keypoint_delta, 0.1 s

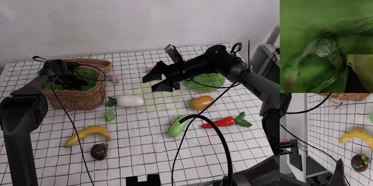R 33 455 434, -85 53 5, 53 84 11, 57. L -318 670 609, 2 94 35, 100 1 -9, 28. Camera 715, -1 76 65, 100 1 0

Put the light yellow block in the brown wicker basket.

R500500500498496499502504501 L500508499475500503530501498
